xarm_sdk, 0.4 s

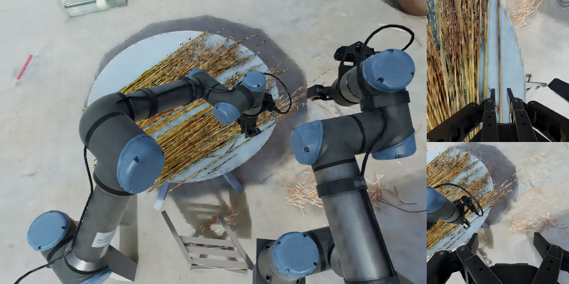R 377 -410 442, 50 0 -87, 0 -100 0, 87. L 475 -209 78, 0 0 -100, -76 -65 0, 21. Camera -173 -137 1090, 51 4 -86, 9 -100 0
right.set_servo_cartesian([376.8, -410.5, 441.6, 180.0, -29.8, -0.2])
right.set_gripper_position(848)
left.set_servo_cartesian([474.8, -209.0, 78.0, 179.7, -0.1, -49.2])
left.set_gripper_position(203)

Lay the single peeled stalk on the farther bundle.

left.set_servo_cartesian([475.2, -209.6, 66.0, 179.8, -0.2, -49.2])
left.set_gripper_position(202)
